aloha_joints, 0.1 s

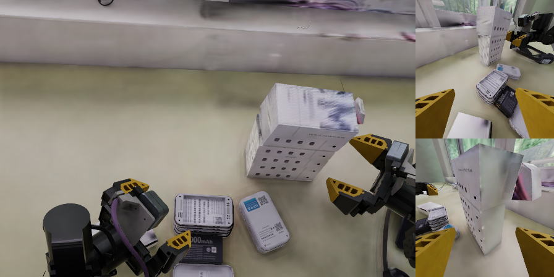R joints -15 122 54 60 -66 -6, 471 -201 114, 63 77 -6, 77 -63 -2, 92. L joints 5 99 38 32 56 20, 391 126 113, 56 -78 -27, -80 -60 6, 92. Camera 152 199 847, 44 -19 -88, -9 -98 16
[0.093, 1.726, 0.669, 0.560, 0.975, 0.354, 0.99, -0.261, 2.132, 0.940, 1.049, -1.148, -0.113, 0.99]

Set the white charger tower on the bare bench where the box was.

[-0.015, 1.825, 0.743, 0.753, 0.855, 0.225, 1.00, -0.261, 2.132, 0.940, 1.049, -1.148, -0.113, 1.00]
